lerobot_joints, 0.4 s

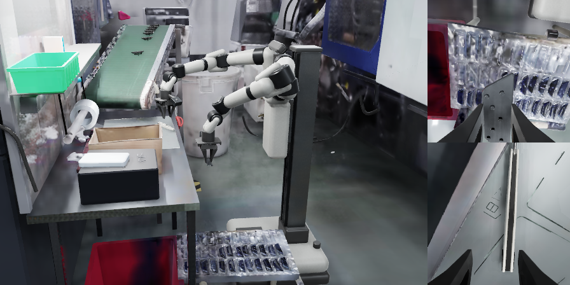R joints -76 33 -62 -81 -9 3 -86, 524 -93 64, -1 -1 -100, 82 57 -1, 37. L joints -79 71 -91 -117 14 39 -52, 345 260 -38, 0 -1 -100, -99 -12 0, 21. Camera 479 1862 628, -9 -93 -34, -100 10 0
{"right_j1.pos": -75.6, "right_j2.pos": 32.5, "right_j3.pos": -62.4, "right_j4.pos": -80.9, "right_j5.pos": -8.8, "right_j6.pos": 3.4, "right_j7.pos": -86.4, "right_grip.pos": 41, "left_j1.pos": -79.5, "left_j2.pos": 70.9, "left_j3.pos": -90.6, "left_j4.pos": -116.8, "left_j5.pos": 13.6, "left_j6.pos": 38.6, "left_j7.pos": -52.4, "left_grip.pos": 23}

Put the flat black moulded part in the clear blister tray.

{"right_j1.pos": -76.9, "right_j2.pos": 30.6, "right_j3.pos": -65.4, "right_j4.pos": -77.5, "right_j5.pos": -7.1, "right_j6.pos": 1.9, "right_j7.pos": -84.0, "right_grip.pos": 41, "left_j1.pos": -72.3, "left_j2.pos": 69.8, "left_j3.pos": -91.3, "left_j4.pos": -110.8, "left_j5.pos": 11.4, "left_j6.pos": 34.2, "left_j7.pos": -46.8, "left_grip.pos": 0}
